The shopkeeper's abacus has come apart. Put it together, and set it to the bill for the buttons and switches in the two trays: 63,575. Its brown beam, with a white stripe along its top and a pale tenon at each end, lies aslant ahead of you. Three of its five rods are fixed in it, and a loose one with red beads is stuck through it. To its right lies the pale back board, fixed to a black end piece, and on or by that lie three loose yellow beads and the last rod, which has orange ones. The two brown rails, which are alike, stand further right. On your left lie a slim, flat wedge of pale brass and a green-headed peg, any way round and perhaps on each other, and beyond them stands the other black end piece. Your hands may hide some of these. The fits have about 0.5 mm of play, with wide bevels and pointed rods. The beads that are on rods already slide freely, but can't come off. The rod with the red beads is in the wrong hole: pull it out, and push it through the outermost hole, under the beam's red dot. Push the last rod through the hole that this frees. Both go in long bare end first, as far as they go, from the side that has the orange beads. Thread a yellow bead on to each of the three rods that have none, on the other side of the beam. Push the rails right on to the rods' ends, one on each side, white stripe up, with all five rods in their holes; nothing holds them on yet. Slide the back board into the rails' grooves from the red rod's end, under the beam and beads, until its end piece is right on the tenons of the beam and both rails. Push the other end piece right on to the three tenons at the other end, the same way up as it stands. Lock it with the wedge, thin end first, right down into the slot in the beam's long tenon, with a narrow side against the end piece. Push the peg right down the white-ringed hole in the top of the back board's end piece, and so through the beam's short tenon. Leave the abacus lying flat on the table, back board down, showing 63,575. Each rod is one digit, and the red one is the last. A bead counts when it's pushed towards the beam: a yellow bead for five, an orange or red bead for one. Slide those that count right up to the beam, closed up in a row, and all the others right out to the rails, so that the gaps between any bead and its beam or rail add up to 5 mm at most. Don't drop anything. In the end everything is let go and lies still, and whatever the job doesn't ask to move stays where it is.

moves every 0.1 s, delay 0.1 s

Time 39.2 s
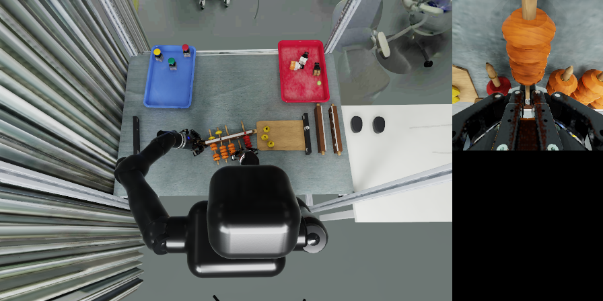C573 R513809348485582555403499475008e566766271 L472810355560578517474500597022e414728303

R499498508
R499499508
R498499508
R498499508
R498499508
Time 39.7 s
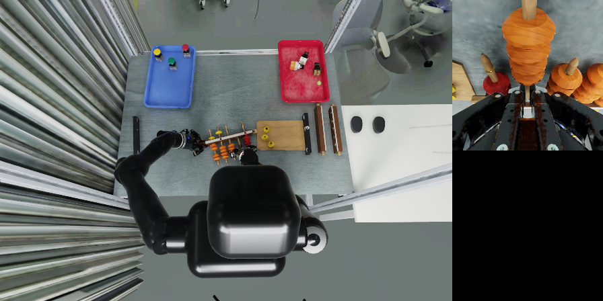C573 R512809351485582555403499475008e564766273 L472810355560578517474500597022e414728303

R499499507
R499498507
R499498507
R499499508
R499499509
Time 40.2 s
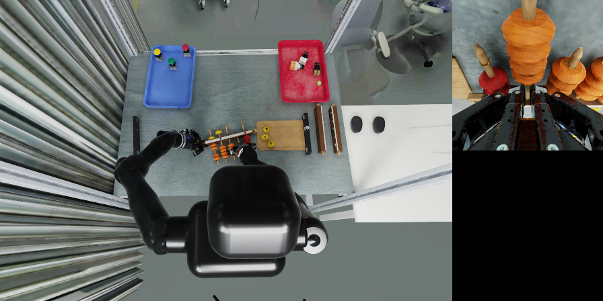C573 R512809354485582555403499475008e563765276 L472810355560578517474499596022e414728303

R499499508
R500499508
R500499508
R500499508
R500499506
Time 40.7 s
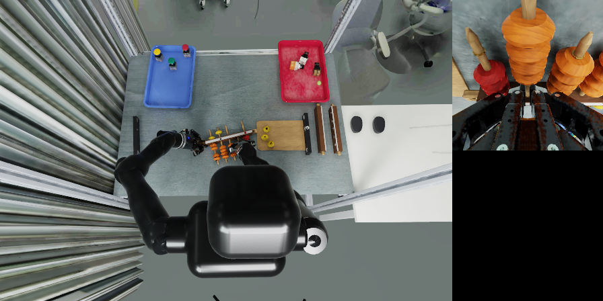C573 R511809358484582555403499474008e561764278 L472810355560578517474499597022e414728303

R501499503
R501499502
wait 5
R501499501500501500518
R501499500500501500518
R500484498500500500513
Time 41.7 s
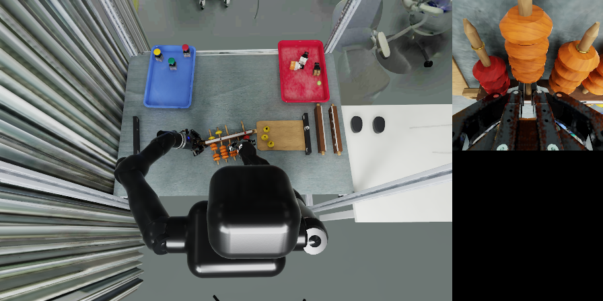C573 R511808359485582556403499475022e561764279 L472810355560578517474500597022e414728303

R500469496
R502466494
R503470489
R506486477498500499500
R508499467
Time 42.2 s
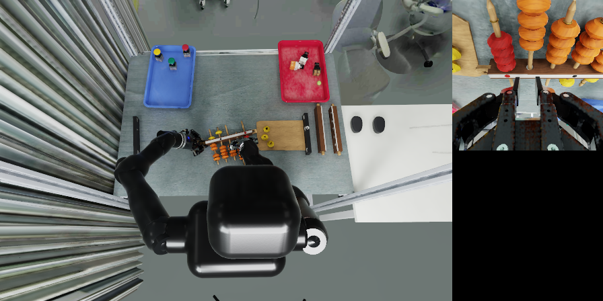C573 R512795352485583554403497477024e567763280 L472810355560578517474500597022e414728303

R513502471499498497500e532493499
R510506468498498501500
R507505480
R502504490
R500501498
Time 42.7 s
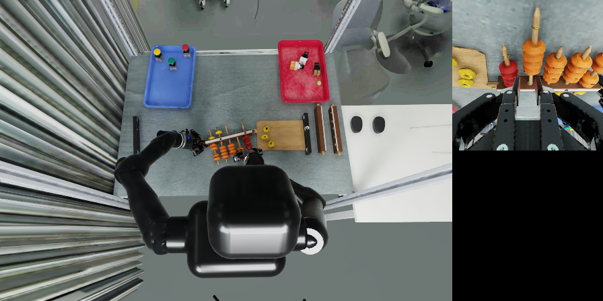C573 R516796342484583553403498475024e578761278 L472810355560578517474500597022e414728303

R500501498
R500501498
R500501498
R499501498
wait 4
R504503486504500500500
R507505475507500501500
R508509471505500501500
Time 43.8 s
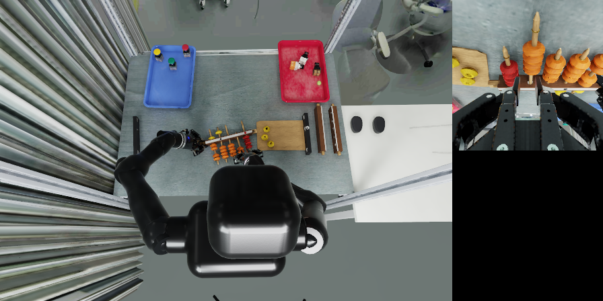C573 R518797337484580558403498475024e579762273 L472810355560578517474500597022e414728303

R505506483503500501500e497510465
R504505486503500501500e493510465
R504504486503501501500
R504505485502500501500
R504503489503500501500e495504472
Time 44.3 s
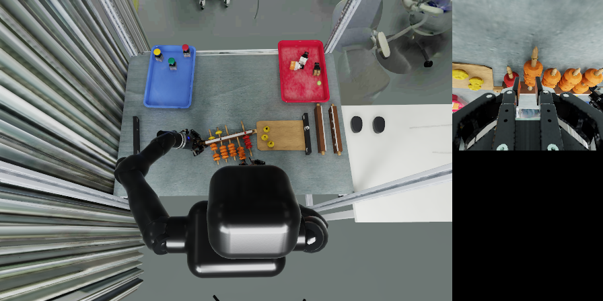C573 R520798330482575563403499475024e579766257 L472810355560578517474500597022e414728303

R503503491e489505470
R501504491500501501500
R502502493502501500500
R502501493e492502478
R502502493502500500500e488502475
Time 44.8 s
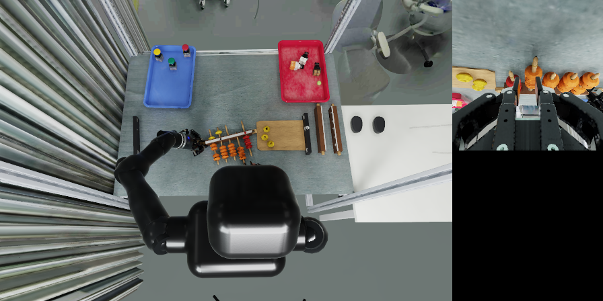C573 R521799326483573566403500474024e577767247 L472810355560578517474500597022e414728303

R501502494
R501502497
Re497500495
Re497500496
hold
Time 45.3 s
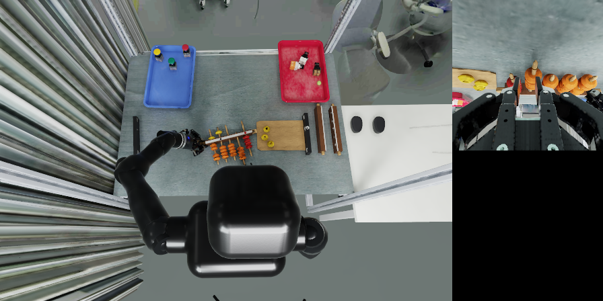C573 R521800324483572567403500475024e574768241 L472810355560578517474500597022e414728303

hold
hold
R496508504
R492514506500501500500
R491513506500502500500e479504496
R492510505e479503494
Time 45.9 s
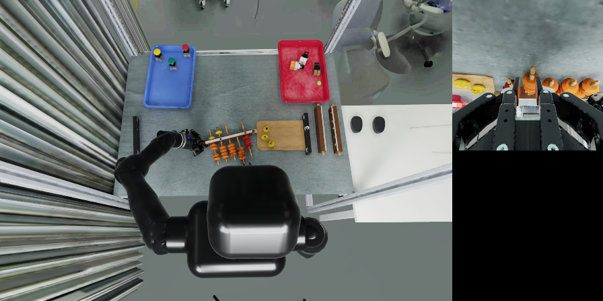C573 R520803326483572567403500476024e572768242 L472810355560578517474500597022e414728303

R495511501
R499509500
R500508500
R499508500
R499507500
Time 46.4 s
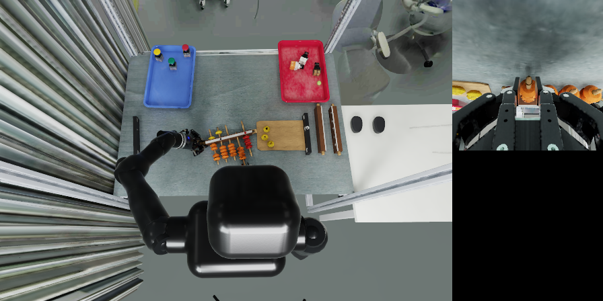C573 R518808327484572568403500477024e567769240 L472810355560578517474500597022e414728303

R499506500
R499506500
R499503499
hold
R500500500500501501476
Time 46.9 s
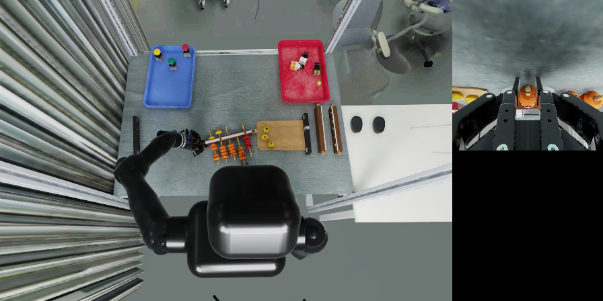C573 R518810327484572567403500477024e567769240 L472810355560578517474500597022e414728303

R500500500500501501476
R500500499500500500488
R500500500500500500491
R500500500500500500491
R500500500500500500491
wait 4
R501498501499499500491
R501497502498498500491
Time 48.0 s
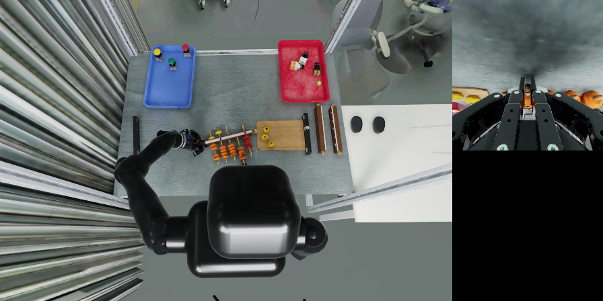C573 R518810327484572567403499477009e567769240 L472810355560578517474500597022e414728303

R501496503498497499491
R501495503498497499491
R500496505
R498498507
R498499508
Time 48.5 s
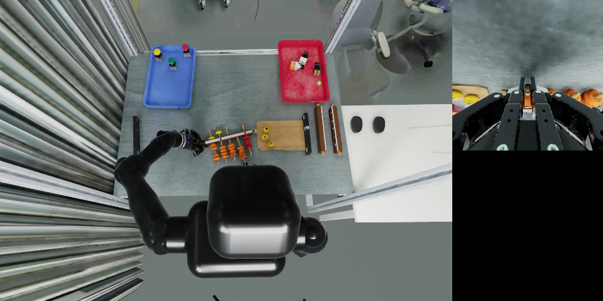C573 R518809329483575564403499474009e568769243 L472810355560578517474500597022e414728303

R497499508
R497499508
R498499508
R498499508
R498499507
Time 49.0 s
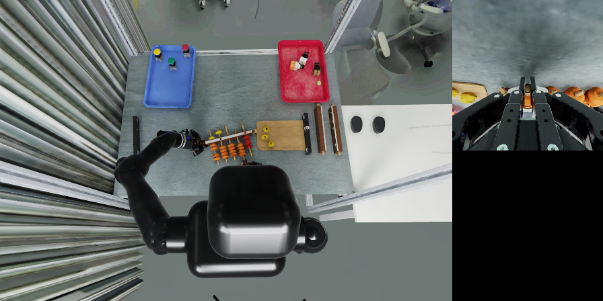C573 R518809332482575564403499474009e567769246 L472810355560578517474500597022e414728303

R498499506
R498499507
R498499508
R498499508
R498499508
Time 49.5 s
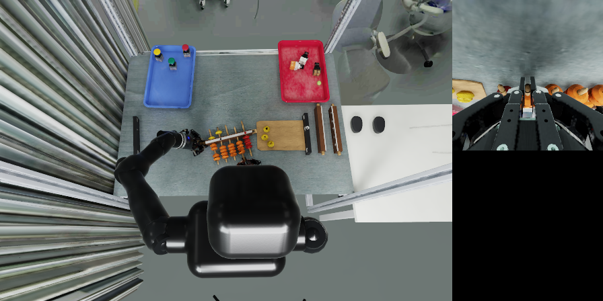C573 R517809335482575564403499474009e566770249 L472810355560578517474500597022e414728303

R498499508e502500511
R498499507e503499511
R498499508
R498499508
R498499507
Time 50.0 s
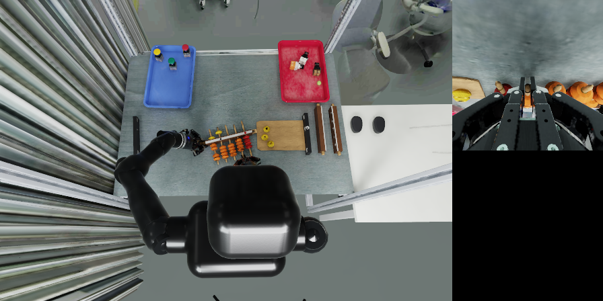C573 R516809338482575564403499474009e566770253 L472810355560578517474500597022e414728303

R499499504
hold
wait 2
R500499501500500500516
R500499500500500500516
R500484498500500500512 L500500500
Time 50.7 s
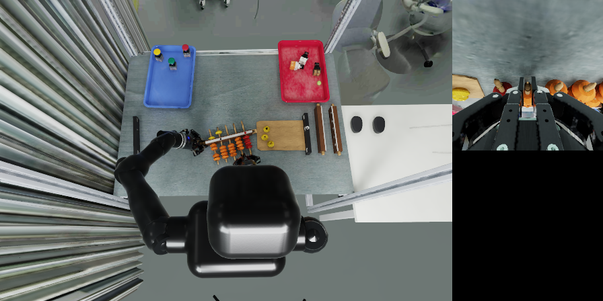C573 R516809340482575564403499474017e565770254 L472810355560578517474500597022e414728303

R500470497 L500500499
R500476499 Le502494505
R505480501502498501500 L501500497e500493505
R510477501502496501500 L501500494
R521485506505490502507 L502500489499501500490
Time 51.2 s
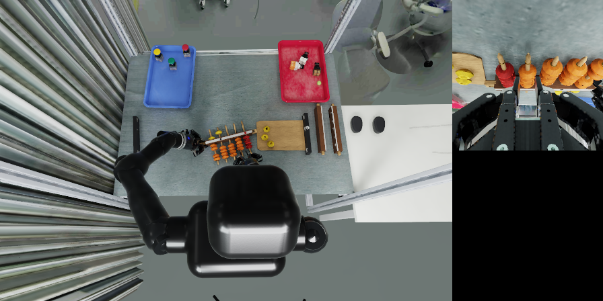C573 R517796339479574564404498471024e571768255 L472810354560578517474499597022e413726303

R529496511507486503507 L502500486
R538503512507486502510 L503501482
R537504511507485503507 L503501479
R539505511507485502509 L503501477499501499490
R537505511506486502506 L502501479
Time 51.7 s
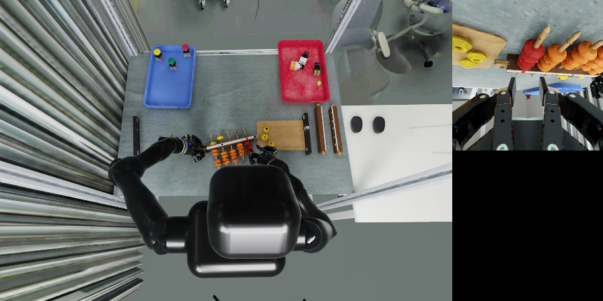C573 R530795344456562565416496446037e589763256 L474810346560578516475499597022e410726301

R524503508504492501500 L501501486
R520502507503494500507 L501500488
R517502505503491502506 L501500487
R520502507504493501500 L501501487499501500490
R516502506503495500500 L501501489
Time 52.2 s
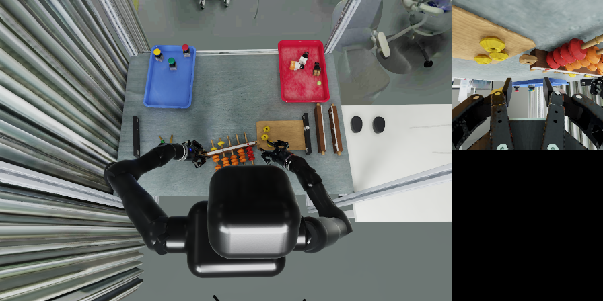C573 R542796348441554560428498430046e600756258 L475810339561578515476500597022e406726298

R511501504501496500500 L501501493
R506500502 L500501492
R502500501e498502498 L500501491
Re497503497 L501501490
R500502499 L501501490
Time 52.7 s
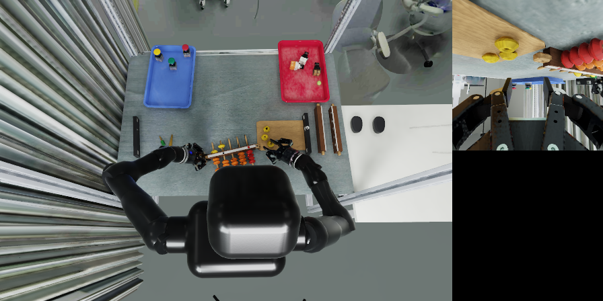C573 R544795350438553558431499428047e602754260 L475810336560578515477500597022e405726297

R501502498 L501501490
R501502499 L500501491
L500501493
L500501496
L500501497
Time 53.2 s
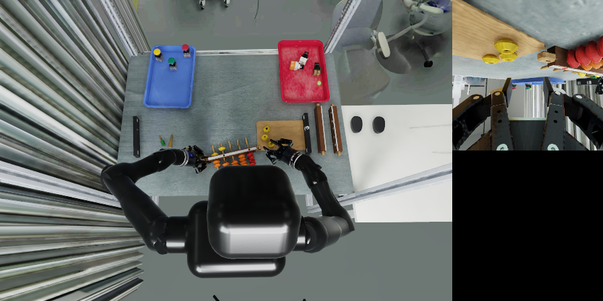C573 R544796349439553558431499428047e602755259 L476810334561578515477500597022e404726296

L500501497
L500501497
L500501497
hold
hold
hold
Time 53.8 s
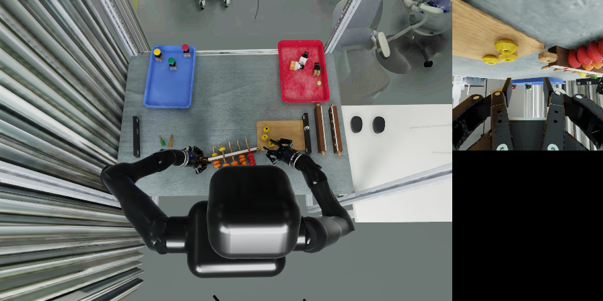C573 R544796349439553558431499428047e602755260 L476810333561578514477500597022e404726296

hold
R506509506
R511516511
R508512509
R505510507
R505511507
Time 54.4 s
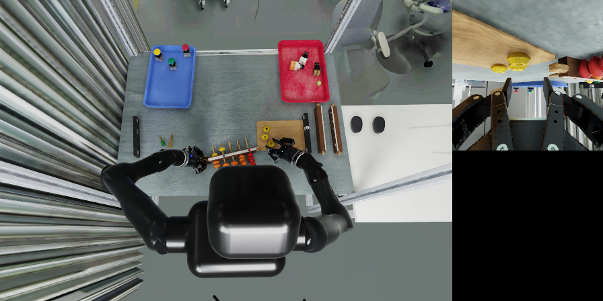C573 R548802353439554558431499428047e601755262 L476810333561578514477500597022e404726296

R505510506
R503506504
R500506502
R499506501
R498506500
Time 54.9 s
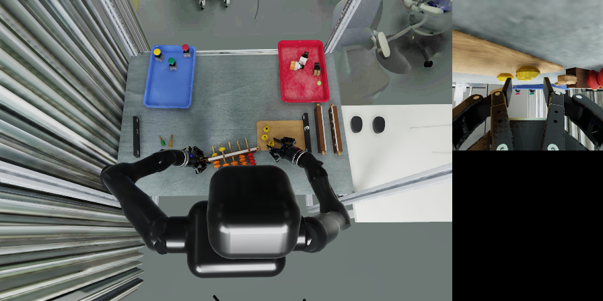C573 R550806355439554558431499428047e599755265 L476810333561578514477500597022e404726296

R499506501
R499506500
R499505500
R498503500
hold
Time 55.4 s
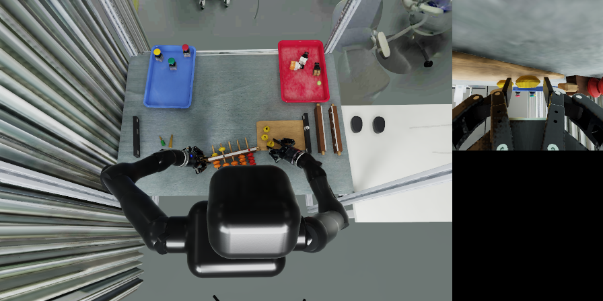C573 R550809355439554558431499428047e598756265 L476810333561578514477500597022e404726296

R499499501501500500460
R499499500501500500460
R499500500500500500467
R499500500500500500467
R500500500500500500467
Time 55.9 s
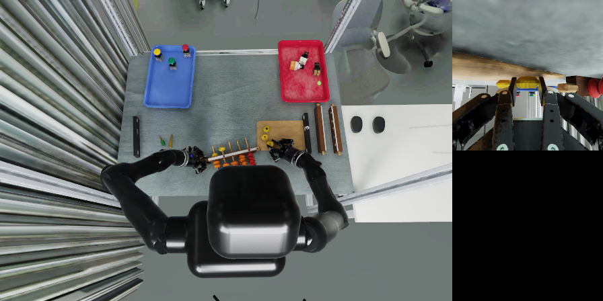C573 R550809355439553558431499428033e599756265 L476810333561578514477500597022e404726296

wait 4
R500486500
R500472500
R501466500
R501467499
R501481499514488486490
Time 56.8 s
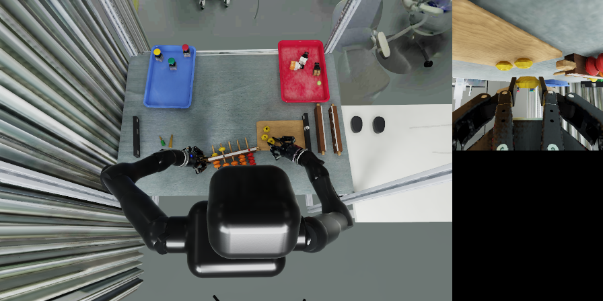C573 R549798355439554558431499428033e602753264 L476810333561578514477500597022e404726296

R502495499527476473490
R500500498528473471490
R500499500528474471490e509490505
R499499500529474471490e509490505
R499499499529474472490
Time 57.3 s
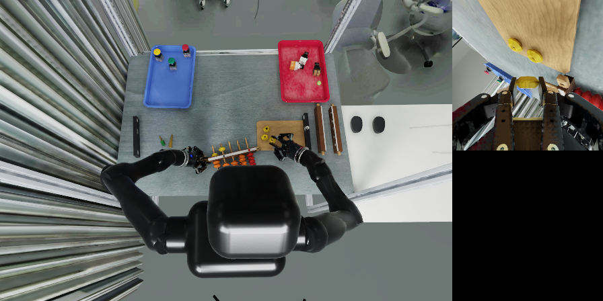C573 R550795354440554559480561423033e608748266 L476810333561578514477500597022e404726296

R500500499528474471490
R500500500528474471490
R500499500529474471490
R501500500529474471490
R501500499528474471490
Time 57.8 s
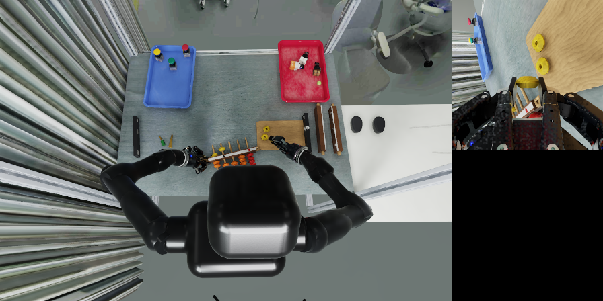C573 R550796355440553560550583476033e612741270 L476810333561578514477500597022e404726296

R501500500528474471490
R501500501529474471490e503494506
R501500501529475471490e502495505
R487501502513488481490
R472501505499500491490
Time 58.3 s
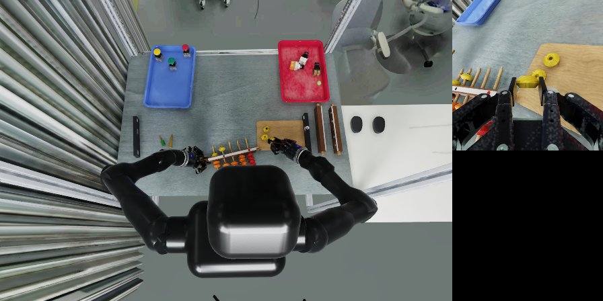C573 R550796355443557560582538542033e613738275 L476810333561578514477500597022e404726296

R464497505497502495490
R465498504496502494490
R463499505496502493490
R464497505497502494490
R464497505497502494490
